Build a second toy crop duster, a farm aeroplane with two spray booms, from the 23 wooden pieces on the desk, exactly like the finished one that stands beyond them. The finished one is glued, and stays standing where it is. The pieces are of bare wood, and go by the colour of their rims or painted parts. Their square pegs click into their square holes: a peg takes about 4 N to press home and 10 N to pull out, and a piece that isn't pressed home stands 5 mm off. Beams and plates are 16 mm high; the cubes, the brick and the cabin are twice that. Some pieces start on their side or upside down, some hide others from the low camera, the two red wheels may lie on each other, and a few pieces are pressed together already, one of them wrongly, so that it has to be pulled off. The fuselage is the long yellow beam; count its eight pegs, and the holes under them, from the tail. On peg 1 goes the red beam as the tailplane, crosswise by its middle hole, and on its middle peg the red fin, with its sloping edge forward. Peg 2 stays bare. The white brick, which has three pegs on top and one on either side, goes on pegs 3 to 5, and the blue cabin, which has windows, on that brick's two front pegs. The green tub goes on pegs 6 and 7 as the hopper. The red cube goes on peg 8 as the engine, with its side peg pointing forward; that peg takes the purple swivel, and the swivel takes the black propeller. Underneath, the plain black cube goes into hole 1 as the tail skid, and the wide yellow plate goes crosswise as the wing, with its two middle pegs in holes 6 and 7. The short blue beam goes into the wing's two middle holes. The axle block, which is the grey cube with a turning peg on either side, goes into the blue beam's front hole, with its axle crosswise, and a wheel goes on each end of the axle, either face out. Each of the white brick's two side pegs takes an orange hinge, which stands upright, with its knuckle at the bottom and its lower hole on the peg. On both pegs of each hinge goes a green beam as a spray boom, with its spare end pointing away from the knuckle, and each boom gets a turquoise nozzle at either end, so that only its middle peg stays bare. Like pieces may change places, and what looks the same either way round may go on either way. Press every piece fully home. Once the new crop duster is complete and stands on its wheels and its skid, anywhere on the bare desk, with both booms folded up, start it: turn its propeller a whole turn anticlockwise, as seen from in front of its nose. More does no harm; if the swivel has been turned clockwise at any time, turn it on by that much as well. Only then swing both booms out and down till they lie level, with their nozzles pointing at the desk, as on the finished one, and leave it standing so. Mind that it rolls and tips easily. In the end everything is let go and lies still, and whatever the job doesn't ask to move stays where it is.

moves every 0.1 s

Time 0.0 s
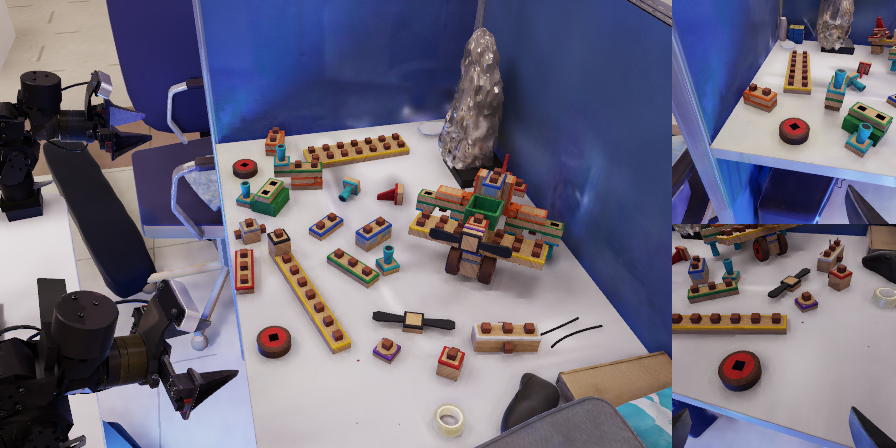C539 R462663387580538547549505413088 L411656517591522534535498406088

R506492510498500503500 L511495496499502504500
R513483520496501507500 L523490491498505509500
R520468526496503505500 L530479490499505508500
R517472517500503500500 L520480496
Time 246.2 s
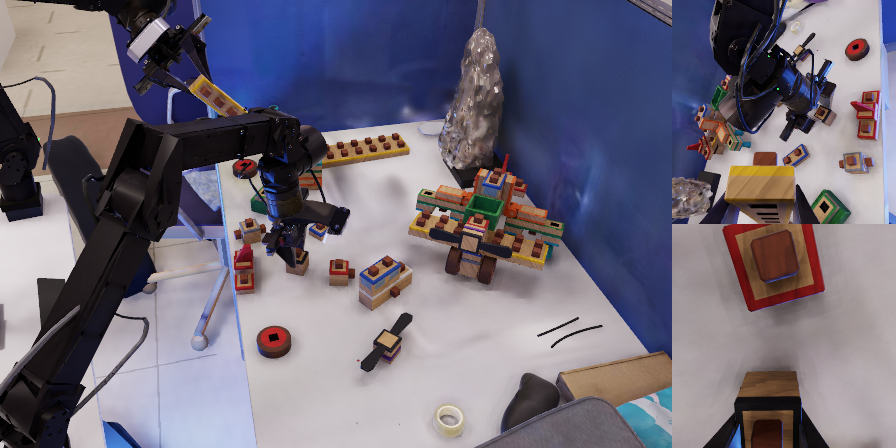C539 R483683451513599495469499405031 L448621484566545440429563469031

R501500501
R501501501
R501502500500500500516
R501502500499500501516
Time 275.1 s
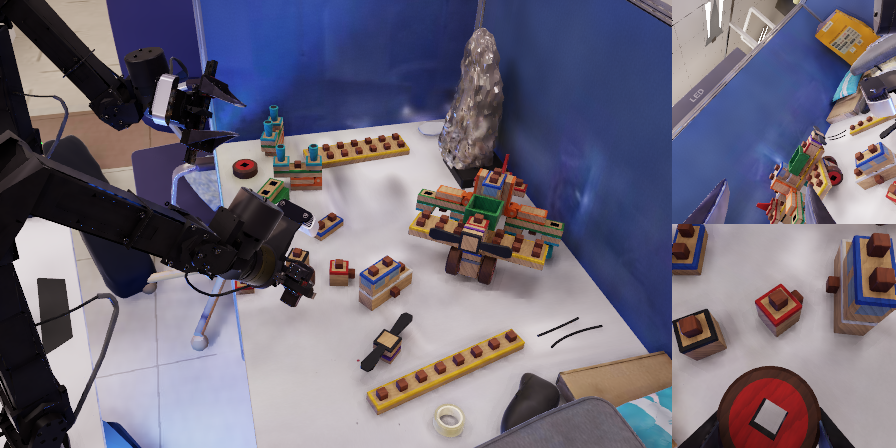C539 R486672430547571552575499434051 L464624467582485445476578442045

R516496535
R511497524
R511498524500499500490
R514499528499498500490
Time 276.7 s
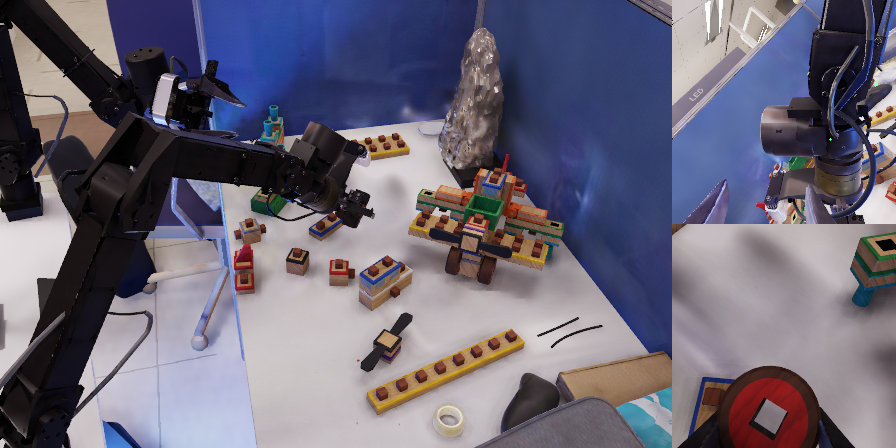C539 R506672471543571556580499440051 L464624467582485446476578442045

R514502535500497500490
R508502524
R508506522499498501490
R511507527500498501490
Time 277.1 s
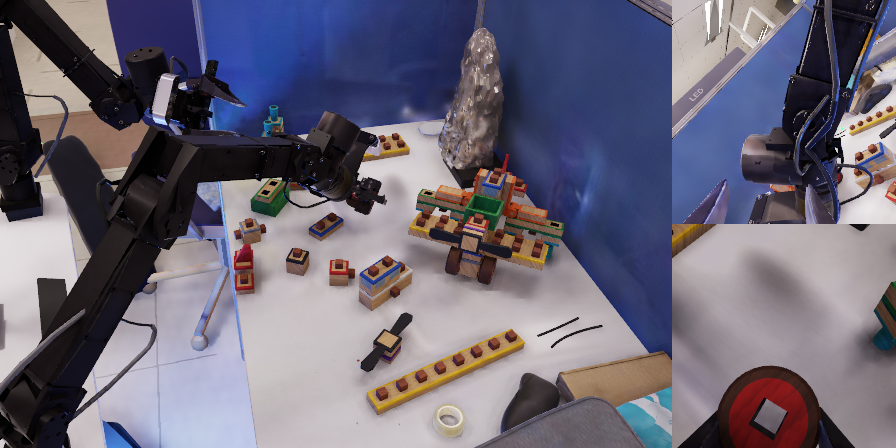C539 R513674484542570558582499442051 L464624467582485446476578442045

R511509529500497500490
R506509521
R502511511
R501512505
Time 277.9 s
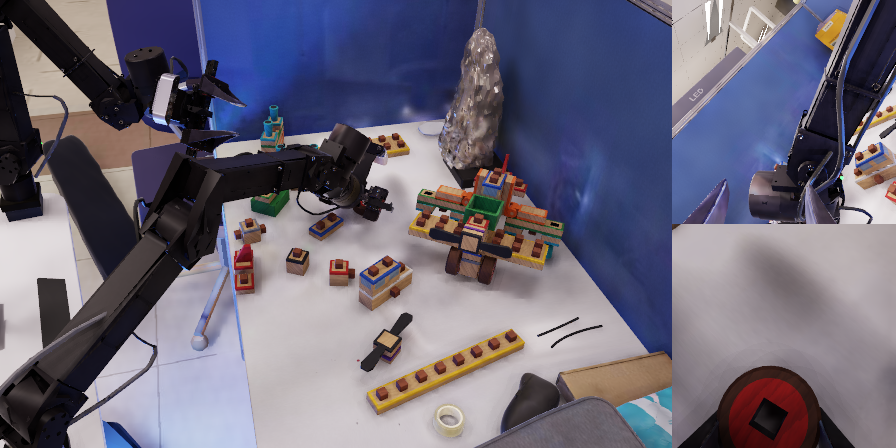C539 R515684491540572557582499443051 L464624467582485446476578442045

R501501504
R500503503
R500505502
R500504502
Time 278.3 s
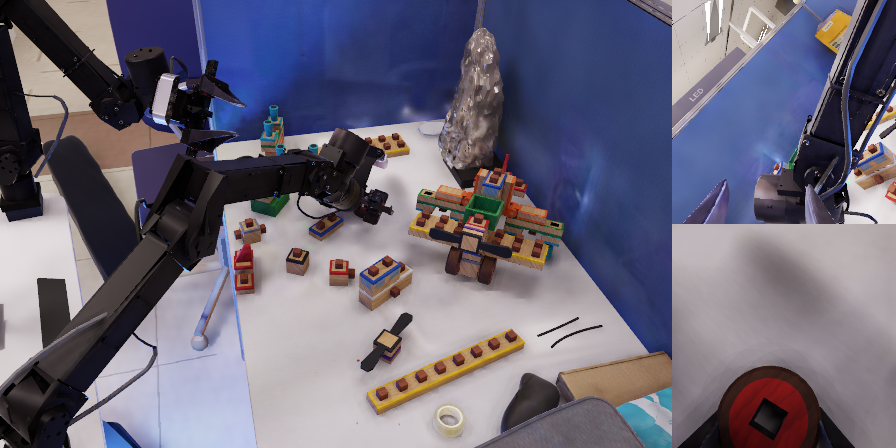C539 R515686491540571557583499443051 L464624467582485445476578442045

R500500502
R500498502
R500498502
R500498502
R500498502
R500498501
R500498501
R500498501
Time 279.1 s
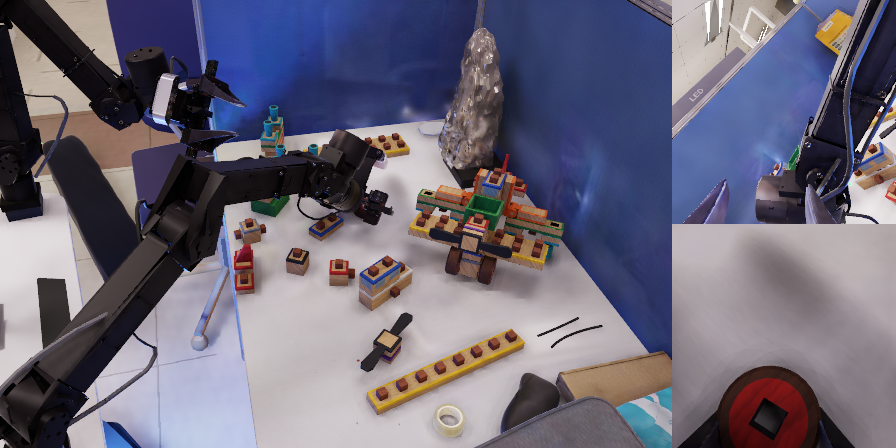C539 R515686491540571558583499444051 L464624467582485445476578442045

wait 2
R500499501
R500500501
hold
R499502501
R500501501500499501516
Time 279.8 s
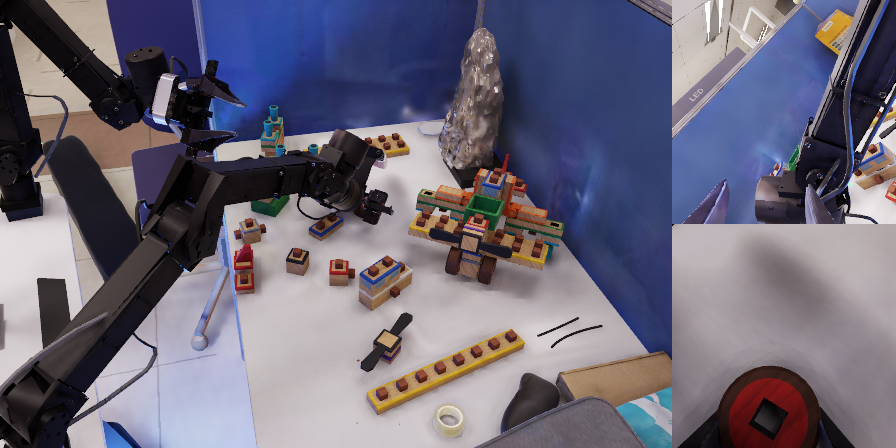C539 R515686492540571558583499444051 L464624467582485445476578442045

R500501500500500500516
R500501499500500500514
R500502498
R501498500
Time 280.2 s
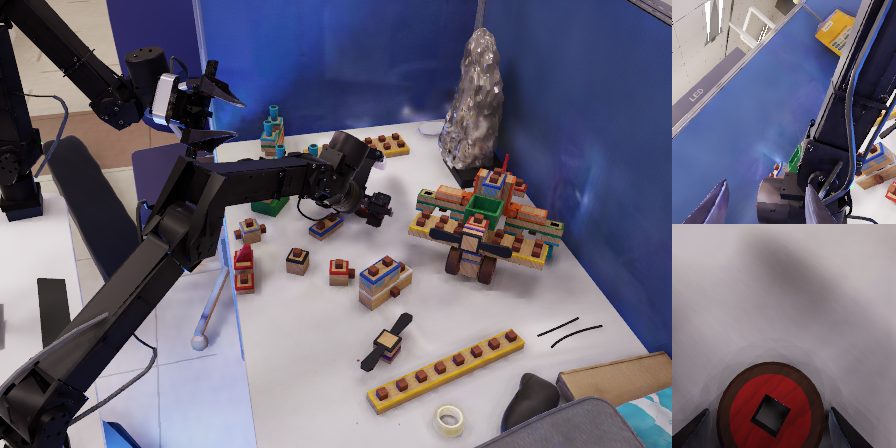C539 R515687492539571559583500445066 L464624467582485445476578442045

R501498499
R501498499
R498491495
R494484490
R490471483
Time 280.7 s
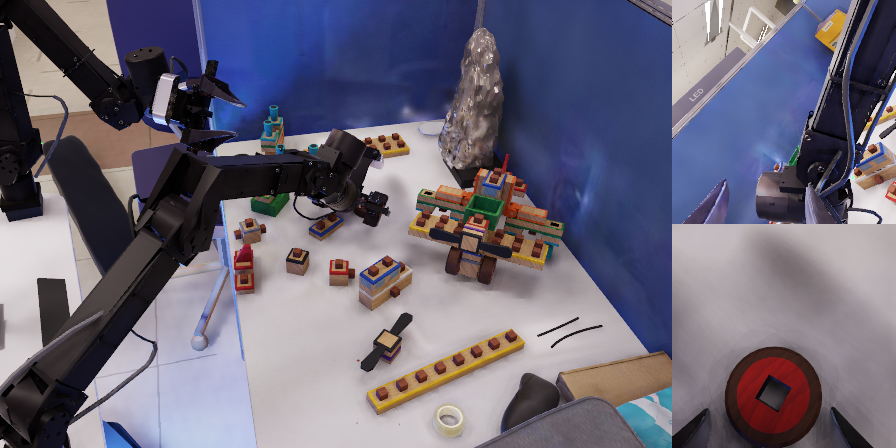C539 R513684489539572558583500445066 L464624467582485445476578442045

R487463478
R492474485
R498489495
R499504499
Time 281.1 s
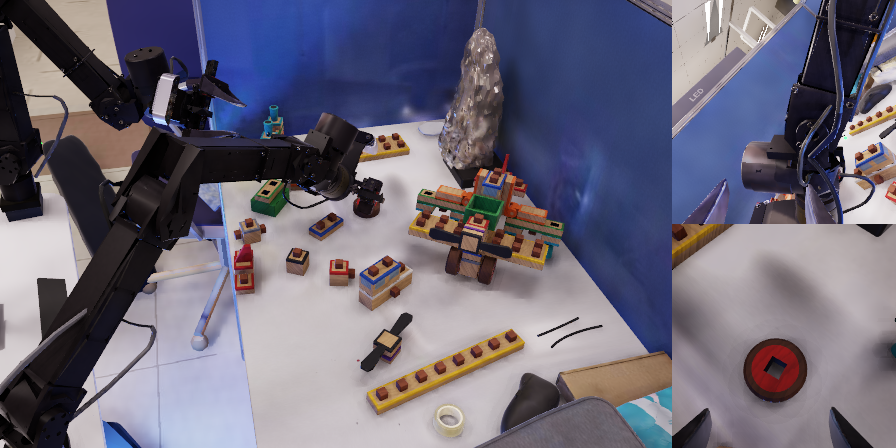C539 R510674485540569560583499445066 L464624467582485445476578442045

R499506498
R500505498
R499505498
R499504499
R500503499
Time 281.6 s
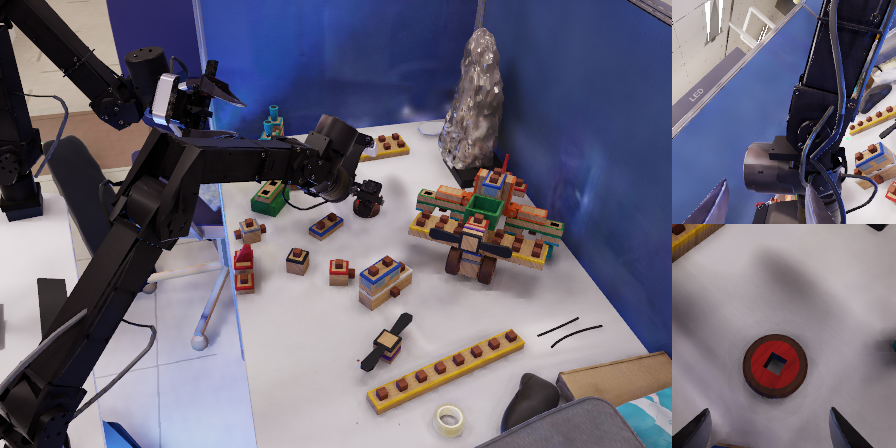C539 R510675485540570559583499445066 L464624467582485445476578442045

R500502500
R500502500
hold
hold
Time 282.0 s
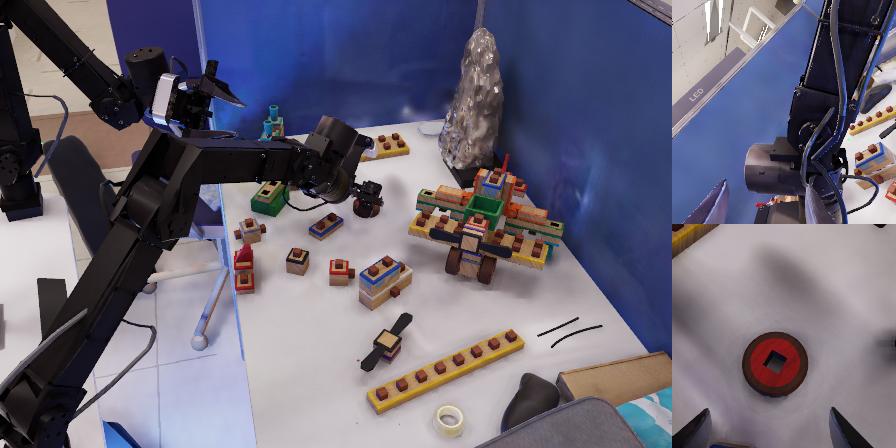C539 R510676485540570559583499445066 L464624467582485445476578442045

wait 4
R487502492502503499494 L491506509499497504500
R476502486504506498494 L484511517498495508500
R474497487506507496500 L482513520497494510500
R485487497507505496500 L490511514497496507500
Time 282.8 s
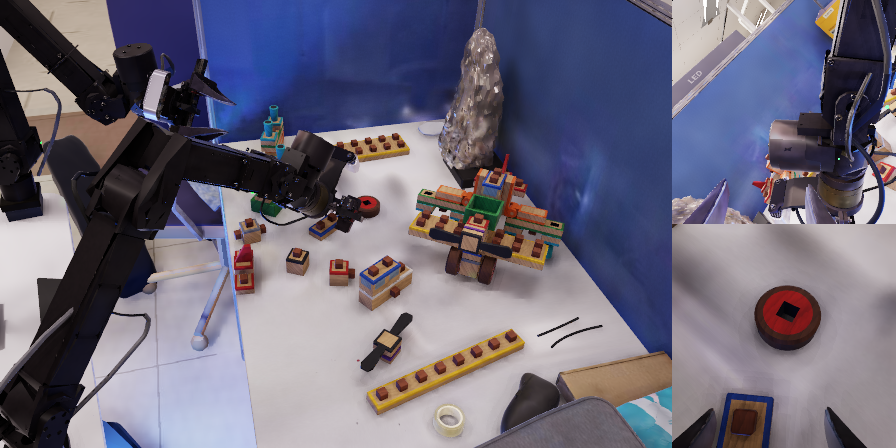C539 R502679479543569557581499441060 L459626472586490450473574439045

R491488496507504496493 L496507506498498504500
R490494493505505497493 L500504502
R490495493505505497500 L500503501
R490493497505503497500 L500502501
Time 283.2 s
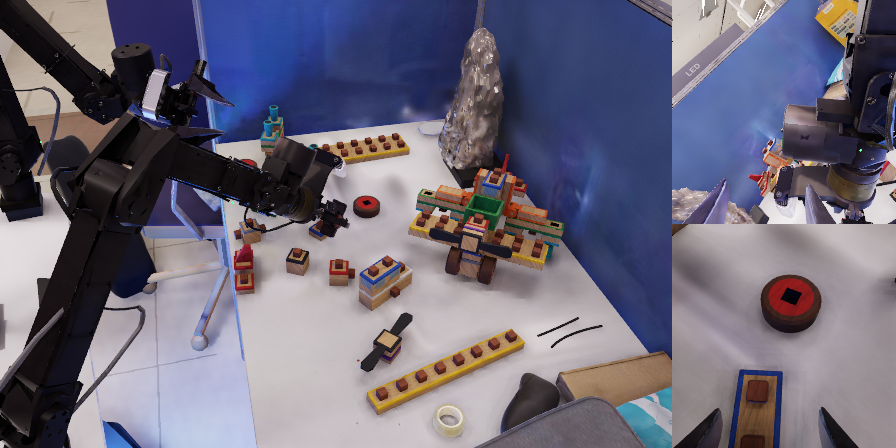C539 R498679476548566558578499437054 L458627473586491450472573438045

R492492497504503498500 L500502501
R494493497504503498500 L500503501
R494494497503503498500 L500502501
R494495498503502498500
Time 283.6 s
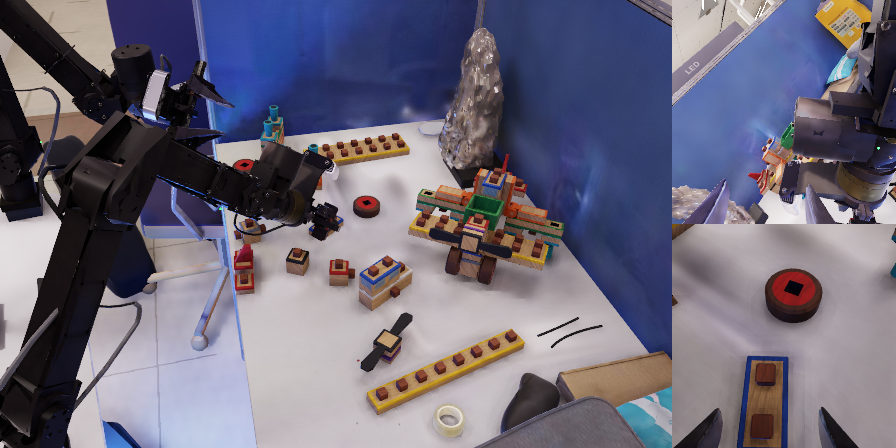C539 R495679475550564558576499435054 L458628473587492451472573438045

R494494498503502498500
R496494498503502499500
R498493500503502499500
R500494500503501499500
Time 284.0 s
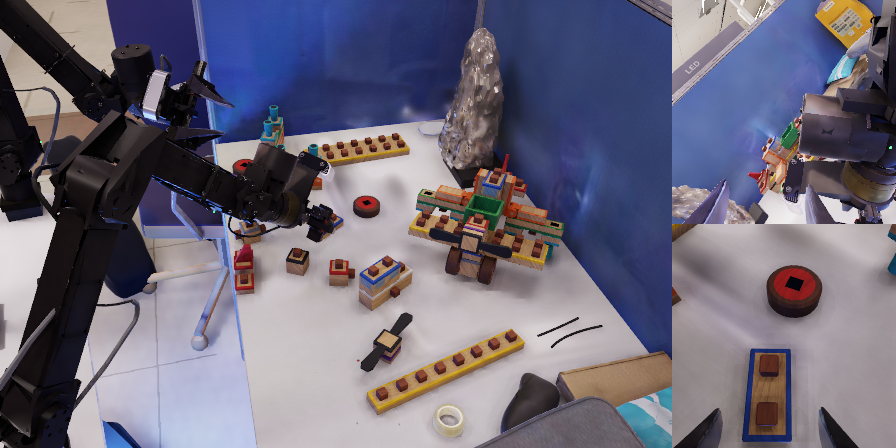C539 R494679474552563558575499434054 L458628473587492451472573438045

R500494501
R500494501
R500494501
R500496501
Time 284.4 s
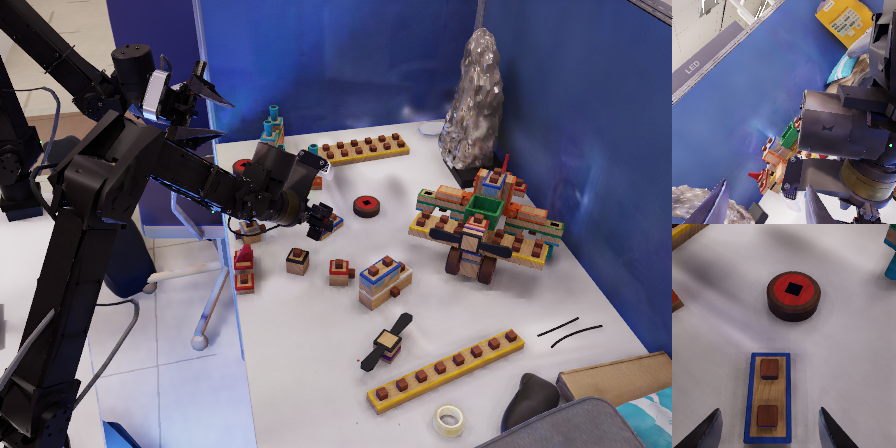C539 R494677474552561559575499434054 L458628473587492451472573438045

hold
hold
hold
R504506506
R509512511
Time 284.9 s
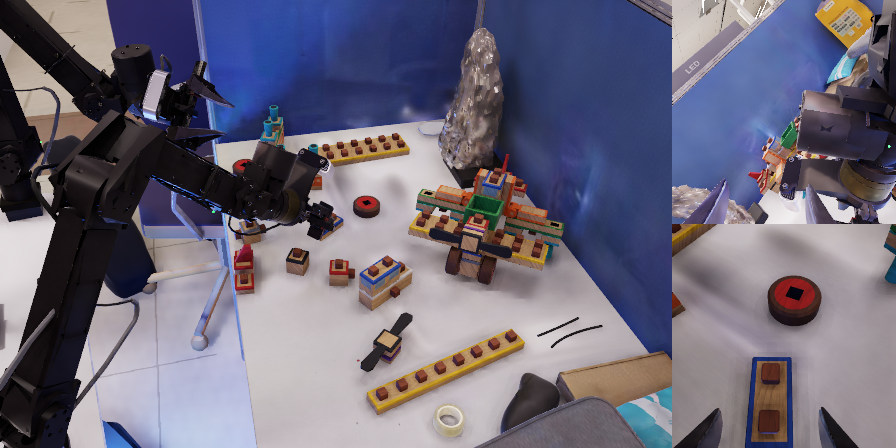C539 R494677475553561559575500434054 L458628473587492451472573438045

R510515512
R508516509
R507512508
R507510507
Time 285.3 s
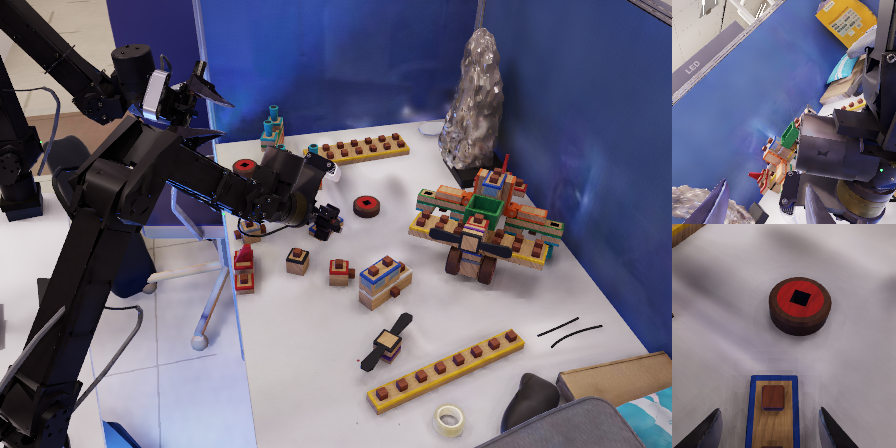C539 R497682479553561559575500434054 L458628473587492451472573438045

R506509506
R505509505
R504509504
R504509504
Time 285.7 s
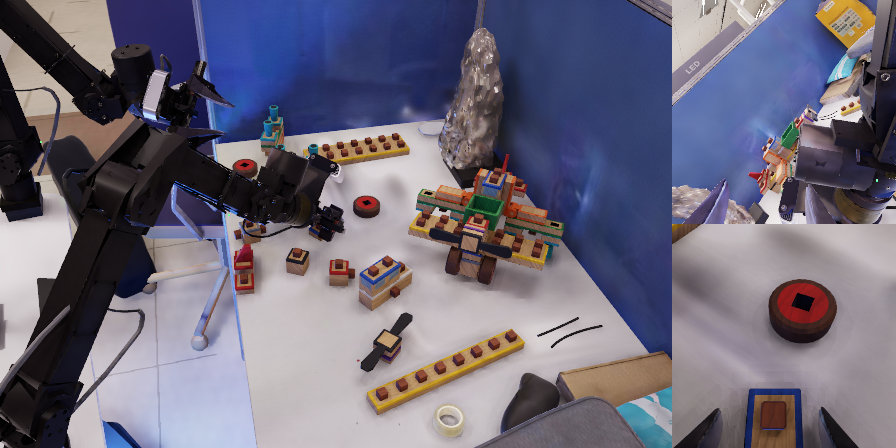C539 R498684481553560560575500434054 L458628473587492451472573438045

R504509504
R503508503
R502507501499500501492
R501505500499500501492
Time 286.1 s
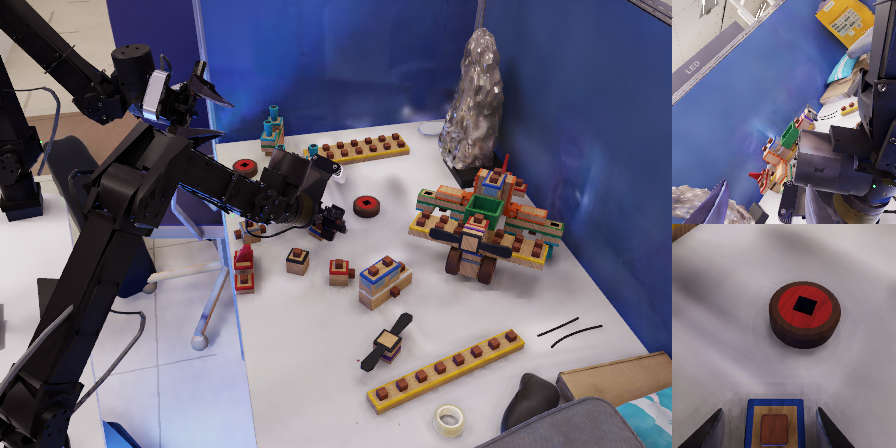C539 R499685483553560560575500434049 L458628473587492451472573438045

R501505499499500501495
R501506498
R500506498
R500505499
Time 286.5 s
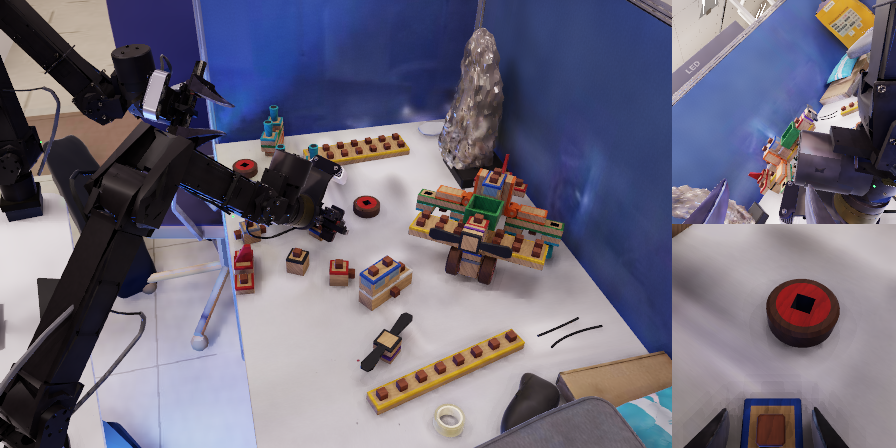C539 R500685482553561559575500434046 L458628473587491451472573438045

R500503500499500500460
R500501500500500500460
R500500500500500500468
R500500500500500500470
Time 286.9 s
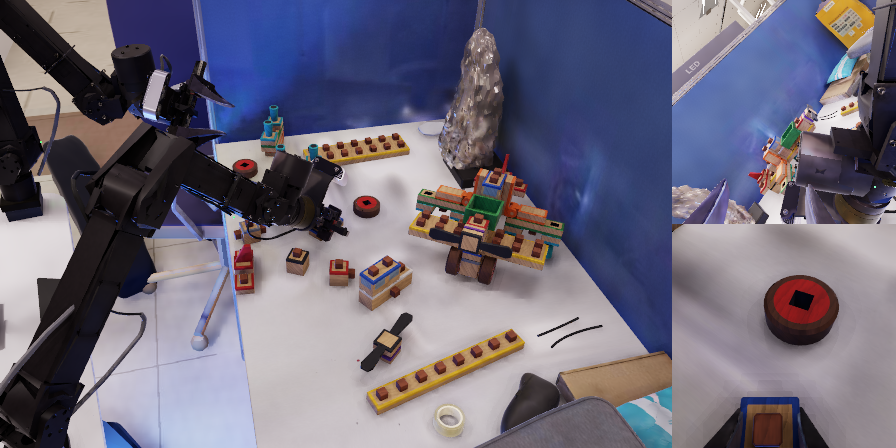C539 R500686482553561559575500433031 L458628473587492451472573438045

R500500500500500500470
R500500500500500500470
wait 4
R500485499
R499470499
R496460487500494500490
R494457475501489499490
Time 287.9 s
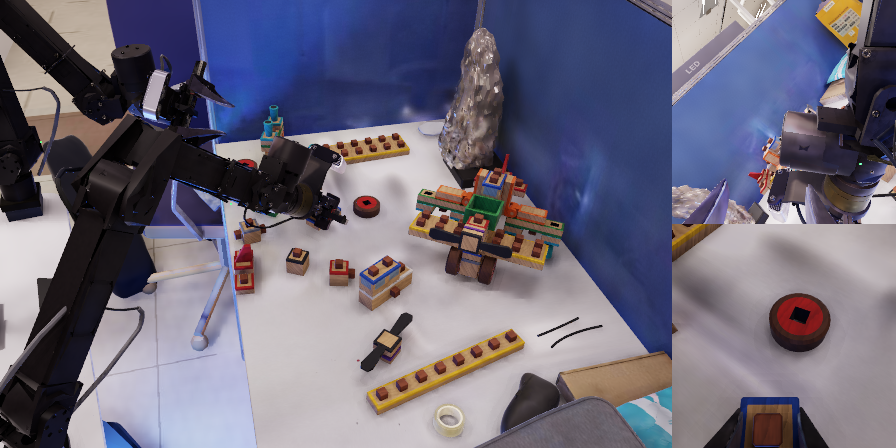C539 R498677479550562561577501437031 L458628473587492451472573438045

R492473465500485499490
R491488462499484499490
R488494468500484499490
R488492470501484498490
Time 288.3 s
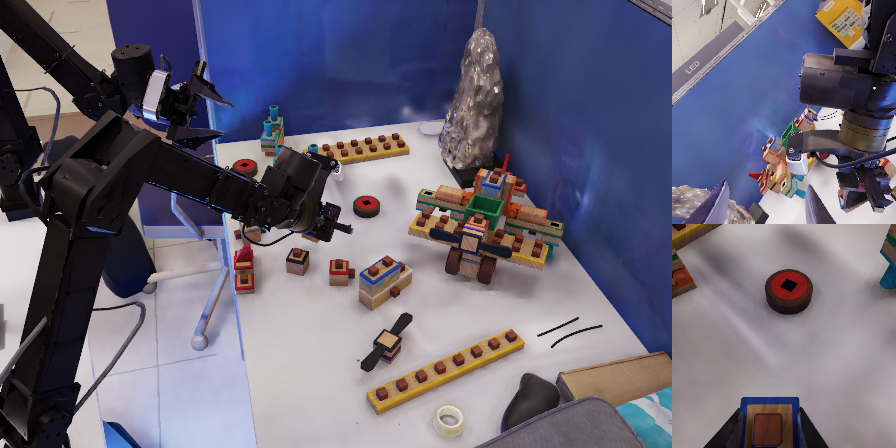C539 R496673466539563567586501449031 L458628473587492451472573438045

R489491469502483497490
R490493471501484498490
R490495469501484498490
R487497467500483498490
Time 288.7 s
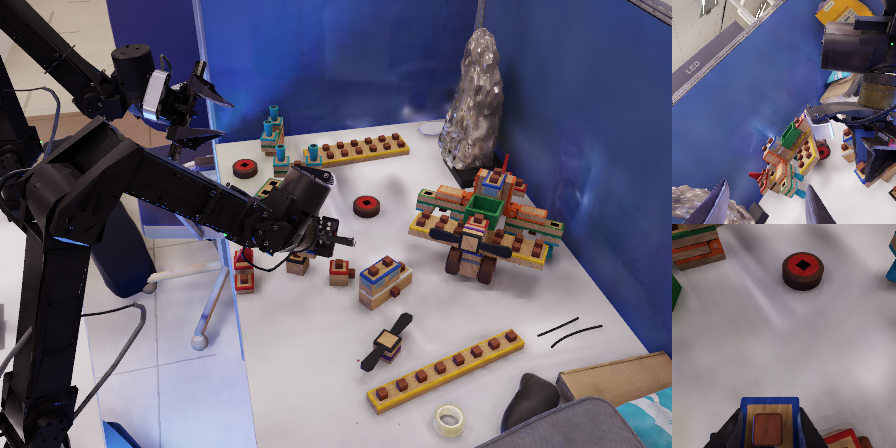C539 R492671453525562574595501467031 L458628473587492451472573438045

R486498468500483499490
R487499467500483499490
R485500466500482499490
R485501468500483500490
